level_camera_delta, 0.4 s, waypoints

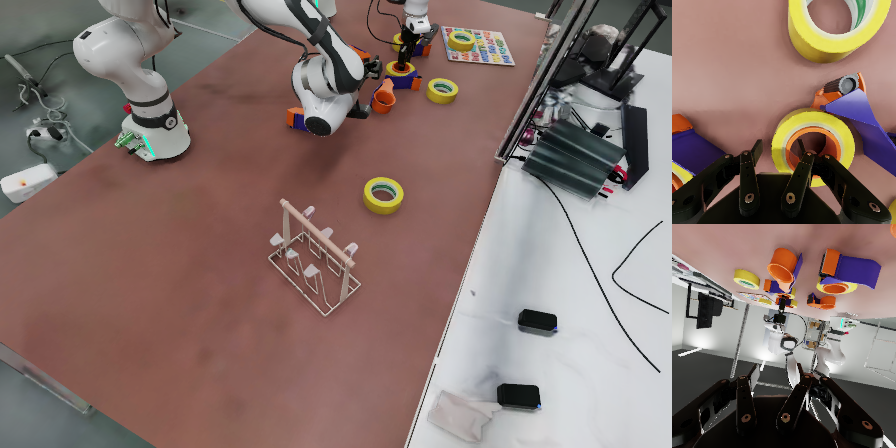R 130 608 1073, 39 2 92, -90 23 37, 65. L 338 848 1458, 3 100 0, -47 1 -88, 62. Camera 873, 5 80 60, 100 -6 0

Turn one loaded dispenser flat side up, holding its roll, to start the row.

R506497506501504497501 L501498498499502501441
